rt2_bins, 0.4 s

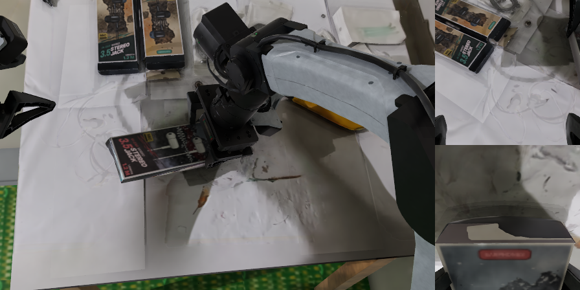R 297 -25 44, -11 36 -92, -94 -33 -1, 70. L 341 217 155, 40 -65 -65, -84 -55 3, 89. Camera 5 -2 713, 39 -6 -92, -3 -100 5

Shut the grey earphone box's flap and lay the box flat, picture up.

0 128 129 119 93 119 149 84 128 127 128 128 128 129 22
